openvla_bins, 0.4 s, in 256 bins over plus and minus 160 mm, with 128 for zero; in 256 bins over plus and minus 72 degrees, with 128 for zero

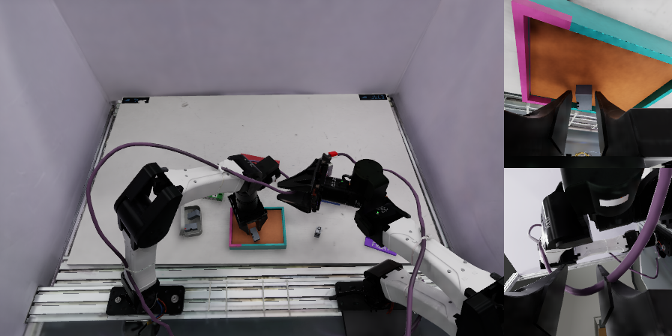R 72 49 711, -94 -20 27, 2 76 65, 36. L 1 174 896, 2 56 83, 93 -30 18, 30. Camera 881, -2 -56 -83

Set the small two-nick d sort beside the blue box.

128 128 128 128 128 128 109 128 128 128 128 128 128 0
